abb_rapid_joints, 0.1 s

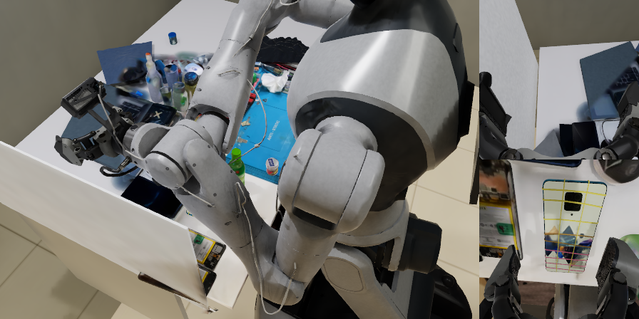R joints 20 -112 -34 -81 105 56 -2, 278 151 63, 8 3 -100, 11 -99 -2, 89. L joints 78 -86 -94 -139 81 -1 -64, 479 249 339, 97 -5 -23, -5 -100 0, 121. Camera -18 567 868, 27 -56 -78, -90 -44 0
T_ROB_R: MoveAbsJ [20.0,-111.5,-33.5,-80.6,105.3,56.3,-1.6], vmax, fine, tool0;
T_ROB_R: g_MoveTo 89.0;
T_ROB_L: MoveAbsJ [78.3,-86.1,-93.8,-138.8,81.2,-0.9,-64.3], vmax, fine, tool0;
T_ROB_L: g_MoveTo 120.6;

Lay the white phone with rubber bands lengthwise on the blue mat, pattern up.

T_ROB_R: MoveAbsJ [22.2,-113.7,-35.5,-81.4,112.2,53.7,-4.8], vmax, fine, tool0;
T_ROB_R: g_MoveTo 90.3;
